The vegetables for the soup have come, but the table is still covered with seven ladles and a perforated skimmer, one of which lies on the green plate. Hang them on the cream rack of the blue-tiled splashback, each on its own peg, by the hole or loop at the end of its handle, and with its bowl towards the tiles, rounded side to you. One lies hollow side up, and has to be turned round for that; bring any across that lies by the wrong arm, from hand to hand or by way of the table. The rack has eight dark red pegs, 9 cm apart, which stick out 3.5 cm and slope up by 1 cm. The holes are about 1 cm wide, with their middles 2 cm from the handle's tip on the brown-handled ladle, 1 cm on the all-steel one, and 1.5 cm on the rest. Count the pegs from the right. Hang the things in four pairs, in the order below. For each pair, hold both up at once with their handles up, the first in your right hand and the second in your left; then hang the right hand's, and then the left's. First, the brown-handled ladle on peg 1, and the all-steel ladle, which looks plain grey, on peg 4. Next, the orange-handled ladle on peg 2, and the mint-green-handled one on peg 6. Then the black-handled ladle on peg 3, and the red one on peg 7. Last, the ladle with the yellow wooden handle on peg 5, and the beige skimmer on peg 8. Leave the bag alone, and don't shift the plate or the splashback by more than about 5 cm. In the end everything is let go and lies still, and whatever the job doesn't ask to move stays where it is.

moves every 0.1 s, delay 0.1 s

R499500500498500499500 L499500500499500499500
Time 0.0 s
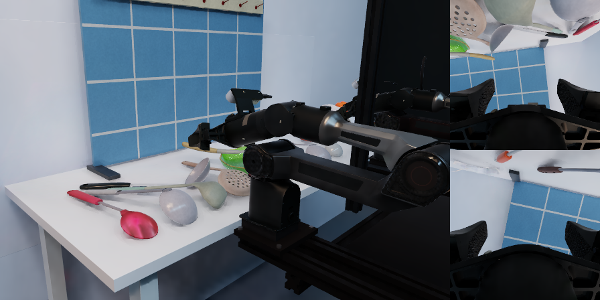C516 R595554559438531572431521431100 L493552450437537568424488436100

R499501500496500498500 L498501500497499498500
R497502501492500494500 L496502500494498494494
R496501502488500492500 L495501500492497492494
R493501504485500490500 L491500501490496490491
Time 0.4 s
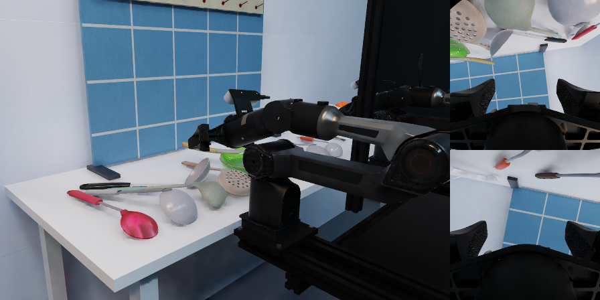C516 R594555559439538570431519430100 L492553450438543566424488436096

R491502506483501489500 L489502501488494487493
R489504507481501489500 L485504501487493486490
R488505507480502489500 L483505501487492486493
R486506507480503489500 L481506501488492485490
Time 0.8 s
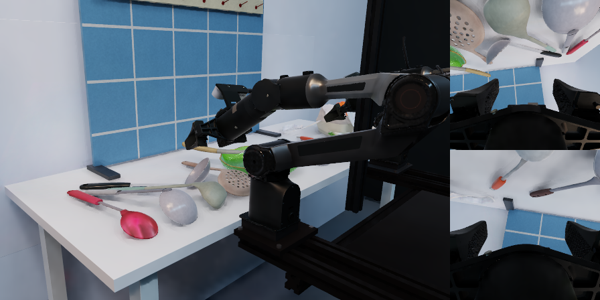C516 R592556560447558561433515427100 L488554450442559555426490433084

R485507508480504489500 L479507501488492485493
R485508509480505489500 L477509502488492485490
R485509510481505489500 L475510503489491484493
R483508511481505490500 L471511503489490484490
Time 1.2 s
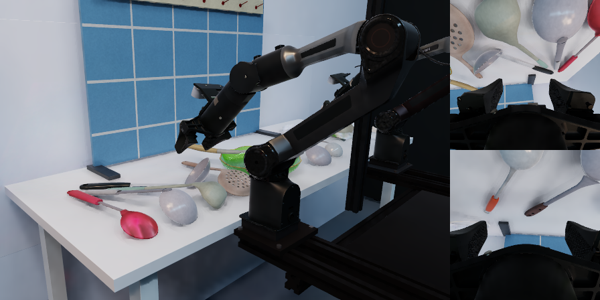C516 R588559562458577547431506428100 L481557450448576540431491428072

R481508511481507490500 L468512502490490484493
R480508511481508491500 L463512502491490485491
R480510511482509491500 L460512502491490486493
R485508507487506493500 L471508503494493490500
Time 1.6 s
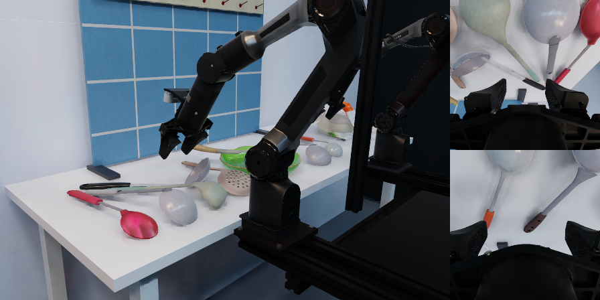C516 R582562566471590532426500433100 L470561451459588525438494421060

R486507507488506494500 L471511502495494490493
R485508507488507493500 L467511502496493490494
R484508508488507493500 L464513502495493490500
R484508508489508493500 L463514503496494491493
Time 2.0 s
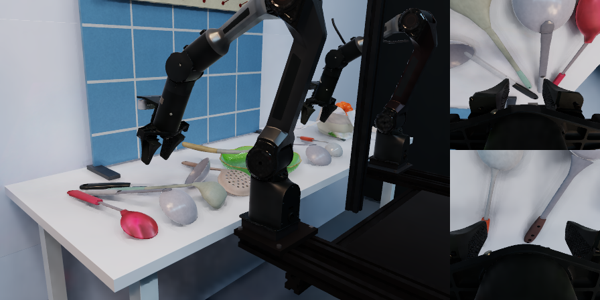C516 R577565569480596521421497439100 L459564452467593517444495417052

R484509508489508493500 L462515503497494491493
R483509508488509493500 L460515503497494492500
R488507506491506495500 L472511502498495494500
R486507506491507495500 L476510502499496495494
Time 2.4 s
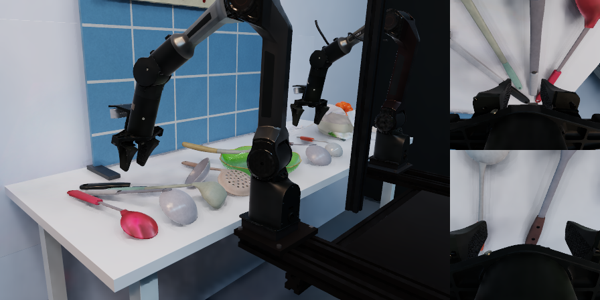C516 R572567572489599511416496446100 L446569453474596511449497414046

R485508507491508494500 L477510501499497495494
R483508509491509494500 L476510501499497495500
R487507506493507495500 L482508501499497496500
R489506504494506495500 L489506501500498497500
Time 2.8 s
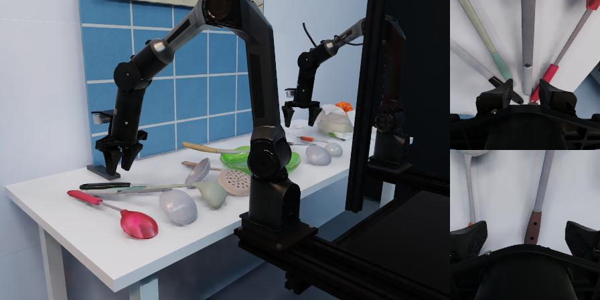C516 R567570575495600503411497454100 L438572453478597509452497412040

R490506503494505496500 L493505501500498497500
R490505504494505496500 L494504501
R492505503495504496500 L495503501
R493504503495504497500 L496503501
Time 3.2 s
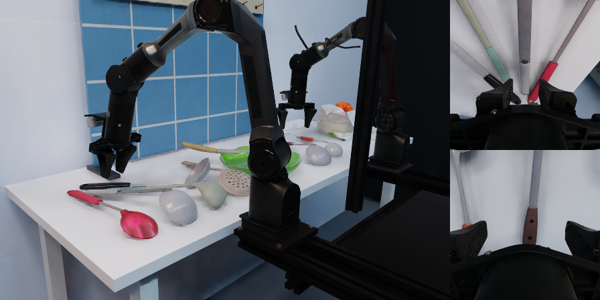C516 R563572577499600498409498459100 L435574454479597508453498412040

R495503502496503497500 L497502501
R494503502497503497500 L499502501
R494504502497503497500
R495504502497503498500
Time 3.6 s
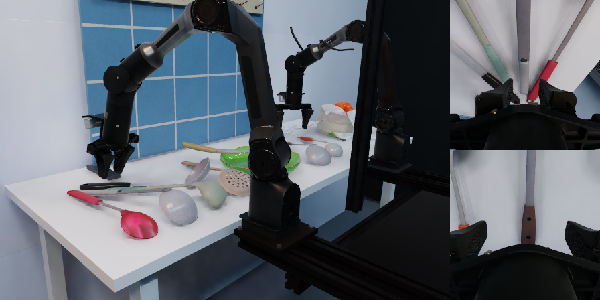C516 R561573578501600495407499462100 L434574454479597508453498412040

R497502500498502498500
R498501499
hold
hold
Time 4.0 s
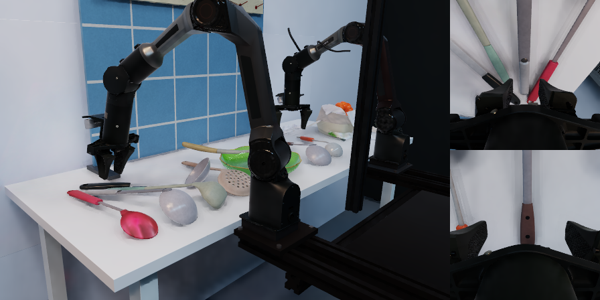C516 R560573578502600493406500465100 L434574454480598508454498411040

hold
hold
hold
hold
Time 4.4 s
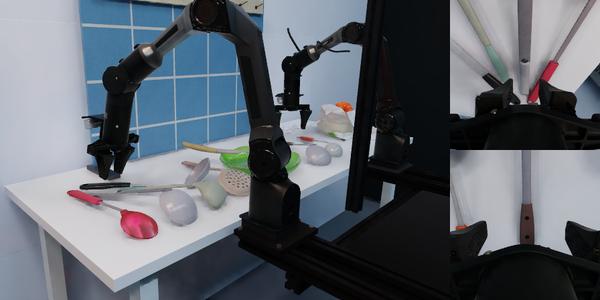C516 R560573578503600493406500465100 L434574454481598508454499411040

hold
hold
R500504500499500500493 L500503500
R500509500499500500493 L501507500
R499519500500499500484 L501515501
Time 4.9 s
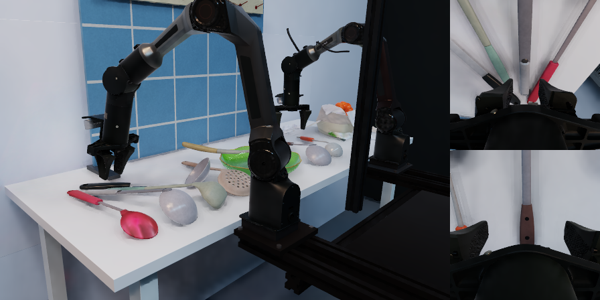C516 R560574578504600492406501465096 L434575454481598508454499411040

R499527501500499500487 L501522502500501500500
R499533500500499500482 L502527502
R499534500500499500487 L503529502500502500500
R499529500500499500493 L502525502
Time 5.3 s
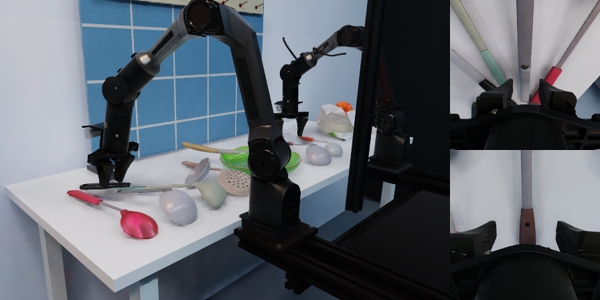C516 R560582578505600491406501465073 L434581454482598508454499411040

R500524500 L502521502
R500517499 L502514502
R501512499 L502510502
R501507499 L502506502
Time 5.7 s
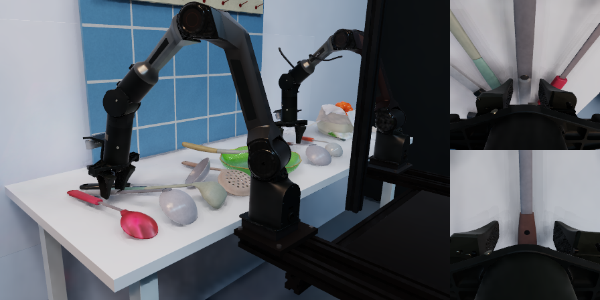C516 R560589578505599491406502465069 L434586454482598508454499411040

R501504499 L502504502
R501503499500498500460 L503504502500501500460
R501503499500498500460 L503503502500501500460
R501503499500499500460 L502503501500501500475
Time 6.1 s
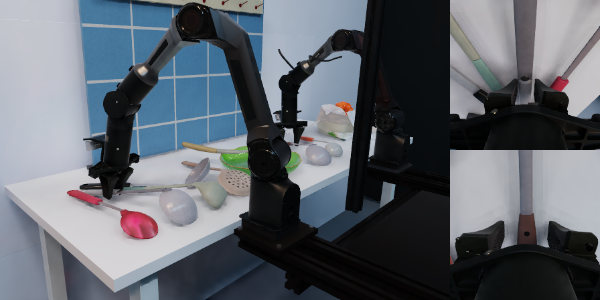C516 R560590578505600491407502464045 L434587454482598509454499411025

R501502499500500500465 L502503501500501500477
R500501499500500500478 L502502501499501500477
R500500500500500500483 L502502501499501500477
R500500500500500500483 L502502501
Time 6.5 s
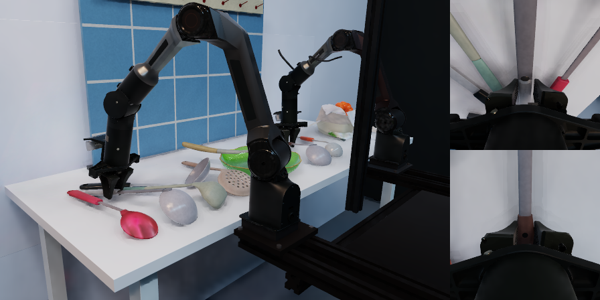C516 R560590578505600491407502464018 L434587454481598509453499412024

R500500500500500500483 L501502500
R500494500 L501497499
R500488500501500501490 L500493499
R500473500 L500481499
R499459501502500502490 L500470498
R500447504503500505490 L500455501501500501490
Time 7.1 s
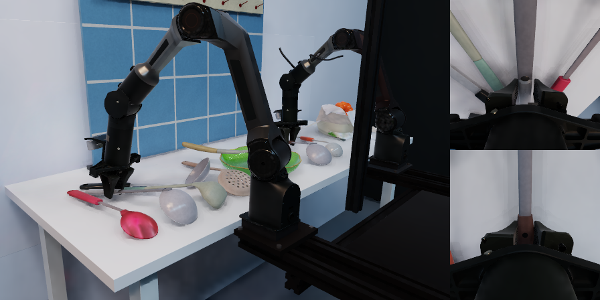C516 R560587578504600492407501464018 L434586454482598508452499412024

R499440507504500507490 L499444504502501503490
R498440511507499512490 L501442510505503506490
R498442516509498515490 L505445515506505508490
R497444520512497518490 L509451522509507511490
